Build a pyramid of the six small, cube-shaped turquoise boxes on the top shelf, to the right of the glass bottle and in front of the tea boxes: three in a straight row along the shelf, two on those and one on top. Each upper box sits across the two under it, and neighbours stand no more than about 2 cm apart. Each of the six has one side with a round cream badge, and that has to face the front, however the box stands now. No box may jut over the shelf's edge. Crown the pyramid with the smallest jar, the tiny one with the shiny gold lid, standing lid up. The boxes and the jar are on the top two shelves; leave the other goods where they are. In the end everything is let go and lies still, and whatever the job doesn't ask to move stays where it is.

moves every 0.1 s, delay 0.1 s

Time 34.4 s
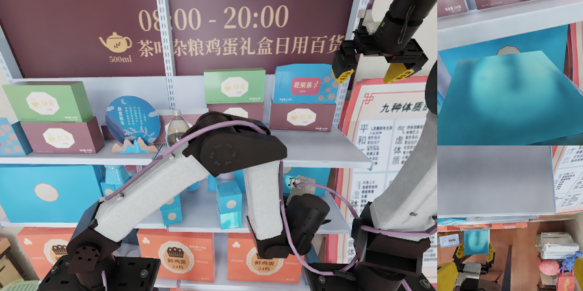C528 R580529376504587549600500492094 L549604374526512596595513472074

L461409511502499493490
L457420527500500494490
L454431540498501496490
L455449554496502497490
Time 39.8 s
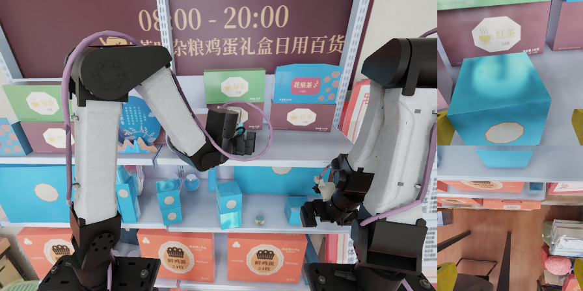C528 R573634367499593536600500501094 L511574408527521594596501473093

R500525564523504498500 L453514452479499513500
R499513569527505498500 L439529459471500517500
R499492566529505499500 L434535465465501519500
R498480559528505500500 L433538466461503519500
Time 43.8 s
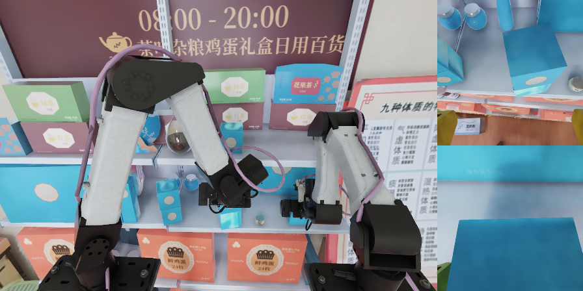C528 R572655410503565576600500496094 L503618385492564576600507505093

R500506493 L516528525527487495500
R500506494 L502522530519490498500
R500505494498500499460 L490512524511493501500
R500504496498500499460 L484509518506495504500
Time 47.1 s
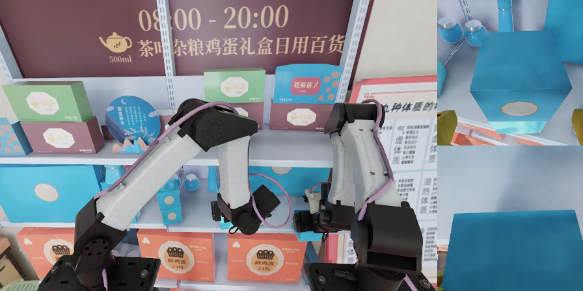C528 R574653386494578562600504505069 L507632395482543589598502519093

R480422457504473515490
R476425469507476515490
R474432473507479515490
R476438480506483514490
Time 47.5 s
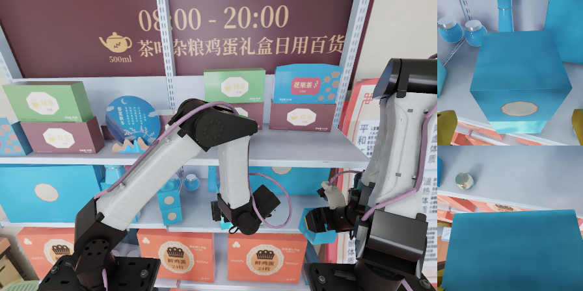C528 R572632370474578557596516522069 L507632395482543589598502519093

R478438486507485513490
R479436490507487512490
R479434491507488511490
R480428495507488509490
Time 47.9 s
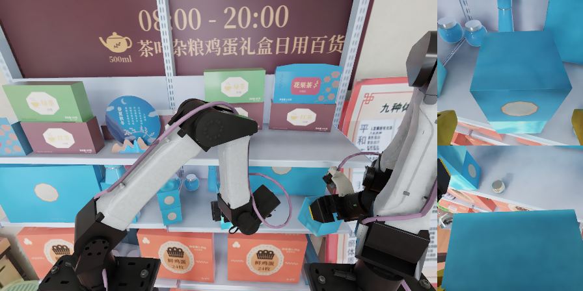C528 R568615365462574555592522533069 L507632395482543589598502519093

R480422498508488508490
R483415510509487505490
R484410519510486503490
R490416540511486500490
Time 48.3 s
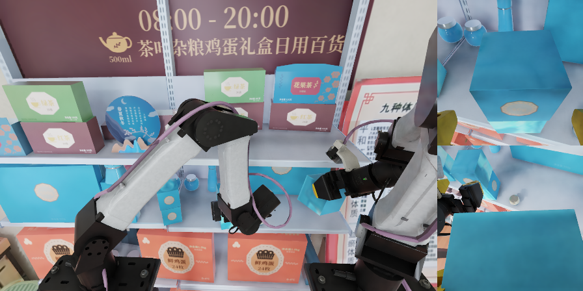C528 R566594366456571554588522542069 L507632395482543589598502519093

R497424556512486498490
R502441576513488496490
R505453589514490494490
R505466594516492492490
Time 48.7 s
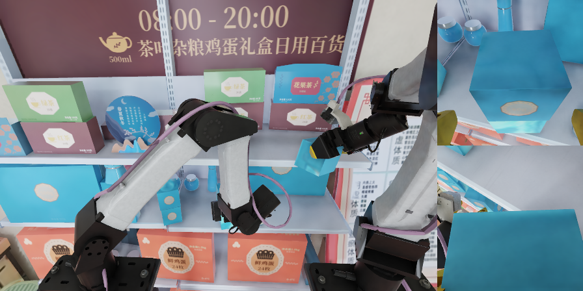C528 R566577383450571550581518555069 L508632395482543589598502519093

R507471598518494492490
R507476591519496492490
R506478585519497493490
R504480566519498495490
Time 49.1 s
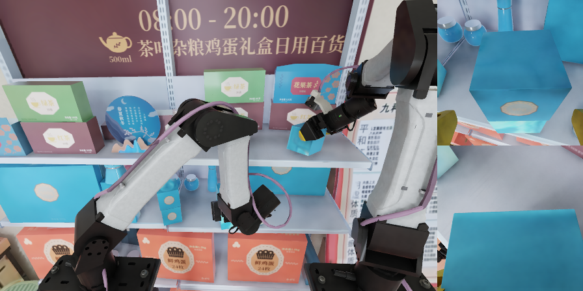C528 R568578410451572549578511562069 L508632395482543589598502519093

R502481552518499496490
R502483531514500498490
R500487519510500499490
R500485513509500500490
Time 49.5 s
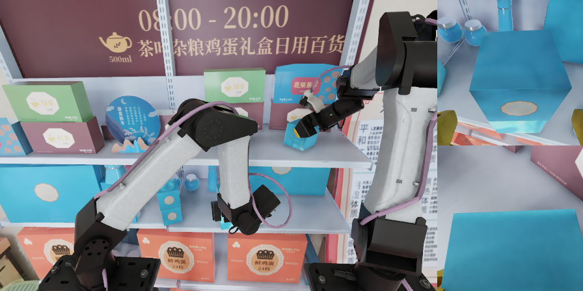C528 R569580421453571553577504564069 L508632395482543589598502519093

R499485511508500500490
R499485510508500500490
R499485510507500500490
R499485509507500500490
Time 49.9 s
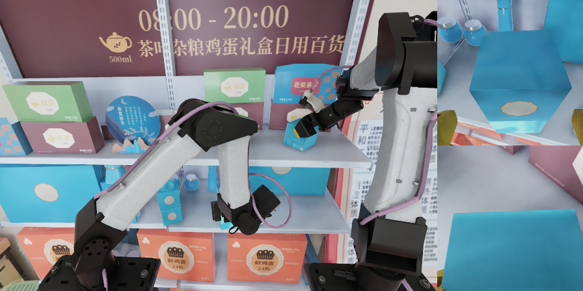C528 R569580422453570554577503564069 L508632395482543589598502519093

R499485509507500501490
R499485509507500501490
R499485507506499501490
R498487505505499501490
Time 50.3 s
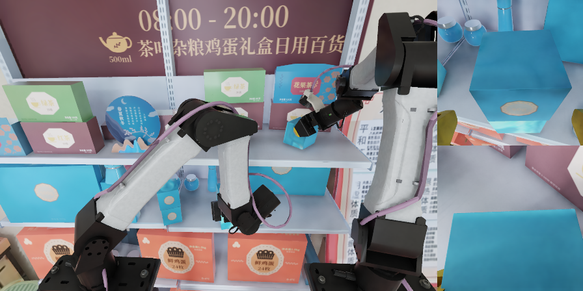C528 R569580423454569555578501563069 L508632395482543589598502519093

R498489503504499501490
R498489502504499501490
R497490501503499501490
R498491500
